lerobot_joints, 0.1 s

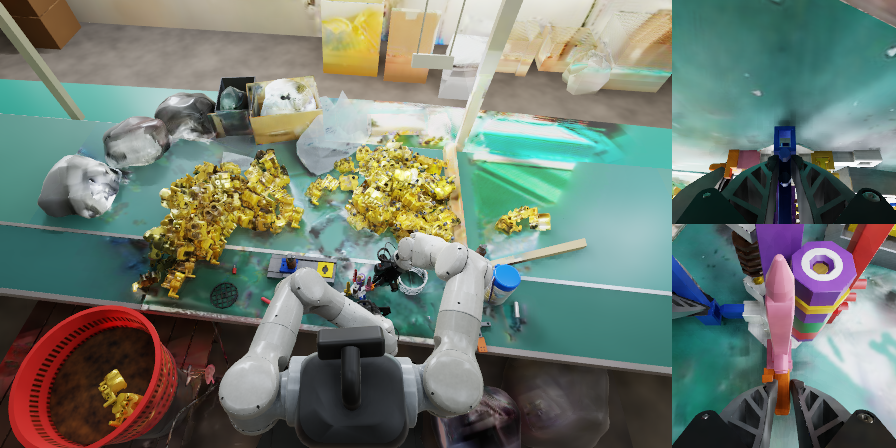R joints 2 -68 -66 -63 67 -22 39, 435 -142 22, -11 49 -87, 98 21 0, 12. L joints 15 -105 44 -86 43 49 -78, 357 -86 37, 69 15 -71, -21 98 0, 8. Camera -119 31 1310, 54 -2 -84, -5 -100 -1
{"right_j1.pos": 2.2, "right_j2.pos": -67.5, "right_j3.pos": -66.1, "right_j4.pos": -62.8, "right_j5.pos": 67.2, "right_j6.pos": -22.1, "right_j7.pos": 38.9, "right_grip.pos": 14, "left_j1.pos": 14.6, "left_j2.pos": -105.3, "left_j3.pos": 43.5, "left_j4.pos": -86.0, "left_j5.pos": 43.0, "left_j6.pos": 48.9, "left_j7.pos": -78.0, "left_grip.pos": 9}

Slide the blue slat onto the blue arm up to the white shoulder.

{"right_j1.pos": 2.1, "right_j2.pos": -67.5, "right_j3.pos": -66.0, "right_j4.pos": -62.8, "right_j5.pos": 67.2, "right_j6.pos": -22.1, "right_j7.pos": 39.0, "right_grip.pos": 0, "left_j1.pos": 14.8, "left_j2.pos": -105.5, "left_j3.pos": 43.3, "left_j4.pos": -85.4, "left_j5.pos": 42.8, "left_j6.pos": 48.5, "left_j7.pos": -78.4, "left_grip.pos": 0}
